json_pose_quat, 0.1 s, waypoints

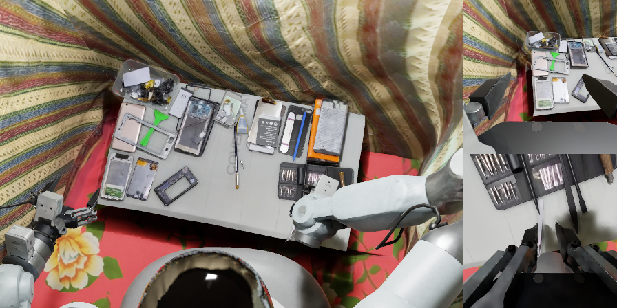R 268 -201 51, 13 -6 -99, -38 -93 0, 23. L 299 338 247, 78 -20 -59, -25 -97 1, 92. Camera 116 -24 1369, 23 2 -97, 3 -100 -1
{"right": {"position": [0.268, -0.201, 0.051], "rotation": [0.016, 0.979, -0.193, 0.069], "gripper": 0.023}, "left": {"position": [0.299, 0.338, 0.247], "rotation": [0.059, 0.884, -0.109, 0.451], "gripper": 0.092}}

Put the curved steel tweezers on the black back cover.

{"right": {"position": [0.263, -0.193, 0.042], "rotation": [0.016, 0.977, -0.198, 0.072], "gripper": 0.024}}
